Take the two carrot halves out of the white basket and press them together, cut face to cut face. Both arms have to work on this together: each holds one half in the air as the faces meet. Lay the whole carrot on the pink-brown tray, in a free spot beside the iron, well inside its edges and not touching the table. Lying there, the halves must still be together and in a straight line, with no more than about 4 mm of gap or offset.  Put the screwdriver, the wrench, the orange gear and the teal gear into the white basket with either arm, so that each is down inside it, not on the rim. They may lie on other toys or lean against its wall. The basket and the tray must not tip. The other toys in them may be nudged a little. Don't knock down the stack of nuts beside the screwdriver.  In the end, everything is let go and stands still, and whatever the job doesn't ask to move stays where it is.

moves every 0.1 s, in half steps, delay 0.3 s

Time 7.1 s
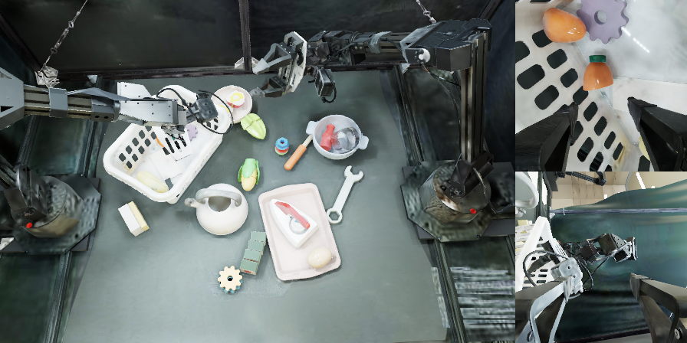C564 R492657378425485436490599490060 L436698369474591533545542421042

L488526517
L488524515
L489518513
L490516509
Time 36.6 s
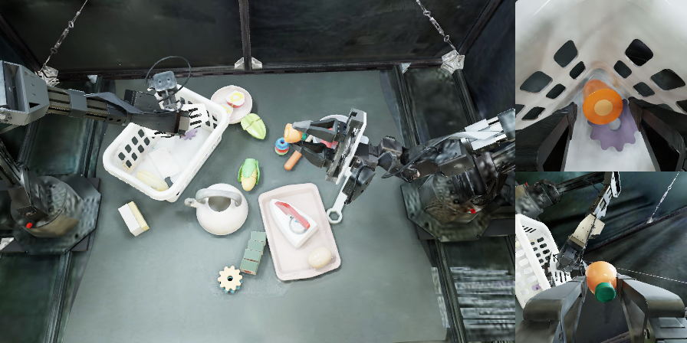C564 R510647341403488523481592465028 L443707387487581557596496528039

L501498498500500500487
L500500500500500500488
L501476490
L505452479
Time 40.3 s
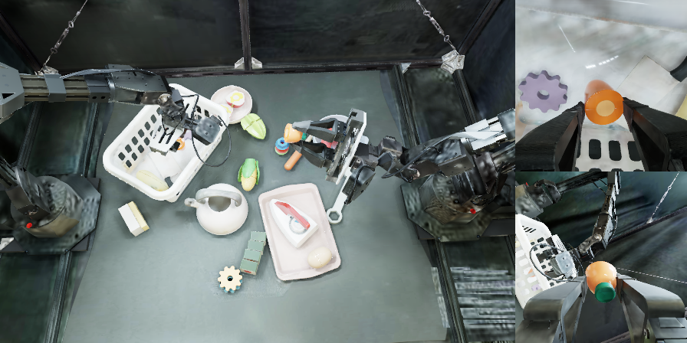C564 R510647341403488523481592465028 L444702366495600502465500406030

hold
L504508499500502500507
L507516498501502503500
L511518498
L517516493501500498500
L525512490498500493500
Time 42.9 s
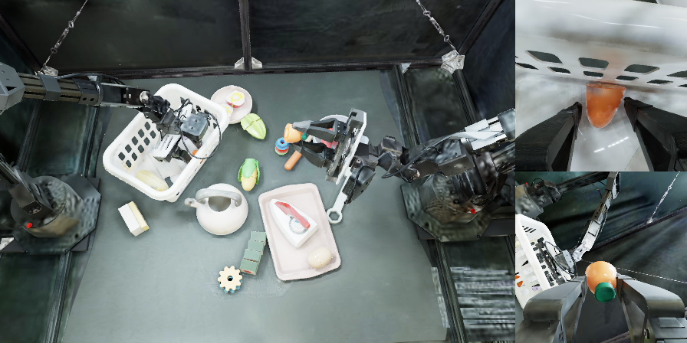C564 R510647341403488523481592465028 L456710362544588483464500407041

hold
hold
L497498503500512500500
L490502505498524499500
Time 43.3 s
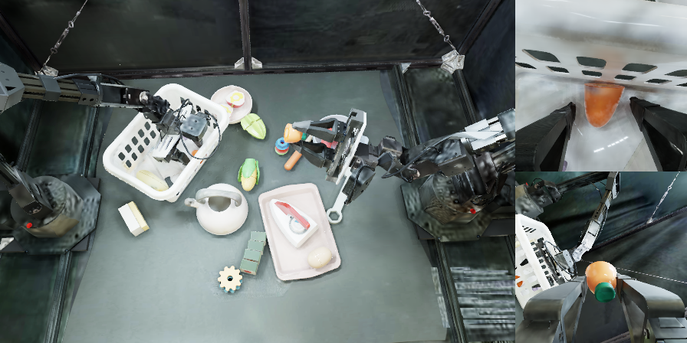C564 R510647341403488523481592465028 L455710362544588483464500407047

L487502512501532498500
L486506516500534500500
L495502513500522500500
L501502509498510499500
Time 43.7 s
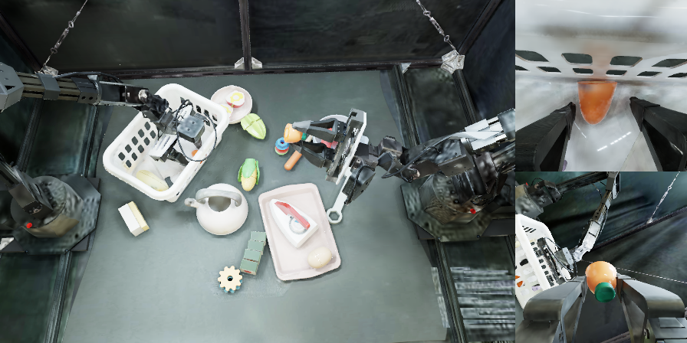C564 R510647341403488523481592465028 L454710361542588480458500409047

L504502506
L506502508
L504502506
L506502506
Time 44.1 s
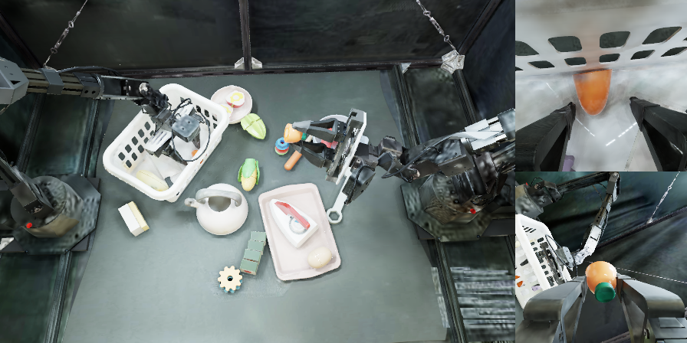C564 R510647341403488523481592465028 L452710362539588474445500417047

L504502506
L501500503
L500500500
hold
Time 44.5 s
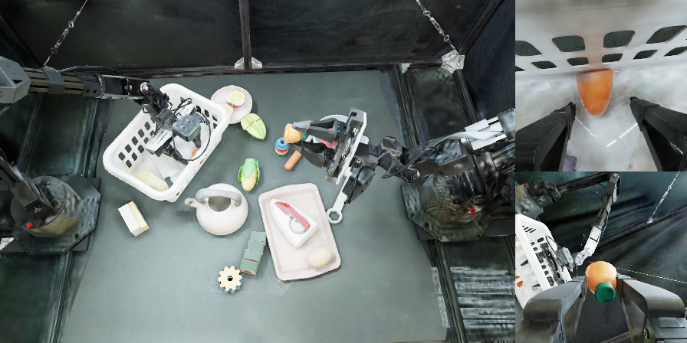C564 R510647341403488523481592465028 L453711363539588473445499417047

hold
L510502497
L517502495
L522504491
L525504488
L518504489
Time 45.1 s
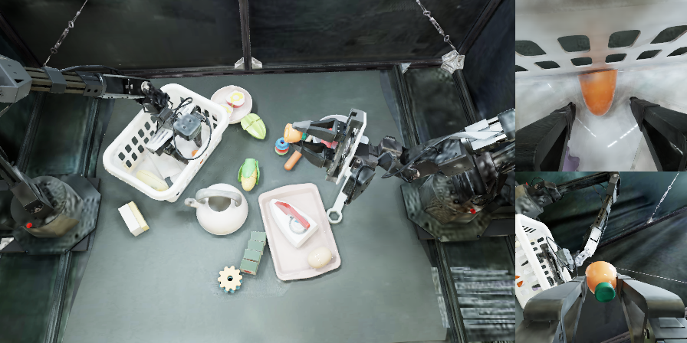C564 R510647341403488523481592465028 L453711363539588473445499417047

L511502493
L506502496
L501502496
L504500495
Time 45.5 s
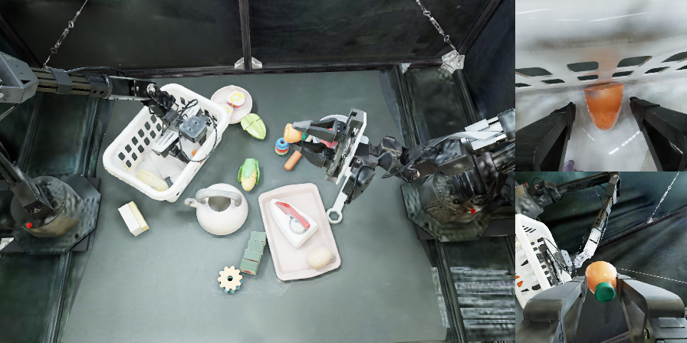C564 R510647341403488523481592465028 L456711363539588473444500417047

L503500497
L501500496
L501500496
hold
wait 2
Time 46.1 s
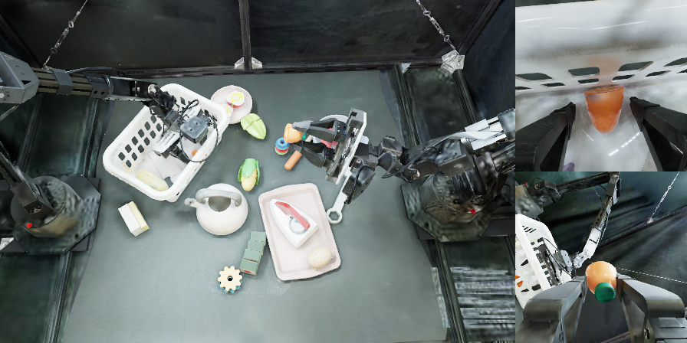C564 R510647341403488523481592465028 L457711362539588473445500417047

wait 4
L500500500500500500468
L500500500500500500468
L500500500500500500481
L500500500500500500488
L500500500500500500489
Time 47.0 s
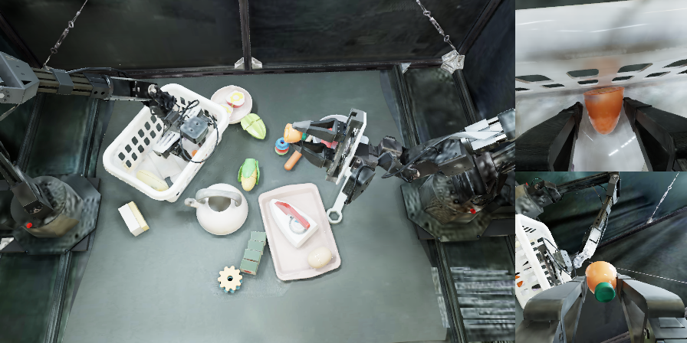C564 R510647341403488523481592465028 L457711362539588473445499417031

L500500500500500500489
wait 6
R502514488494500498490 L490478505
R507530479487500495490 L478454514
R512552460475498491490 L471408517502498507490
R517572451465500484490 L468374525504496512490
R516570455467502484490 L497356503507496515490
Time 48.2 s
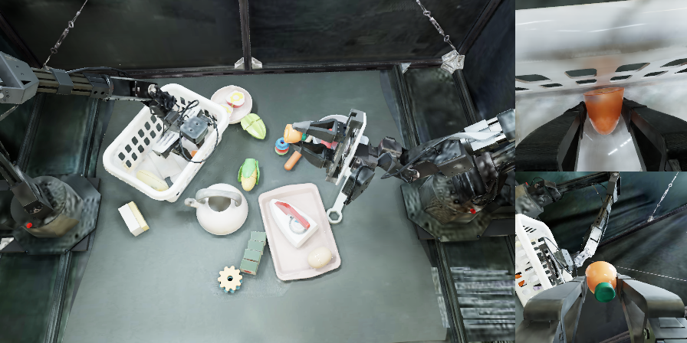C564 R510648341404489524481591464028 L456711362539588473444499417027

R513562462473502486490 L523360483511496518490
R510540484484502490490 L559376453515494518490
R508520496494502494490 L581394437520492515490
R506510502 L594416431524486510490
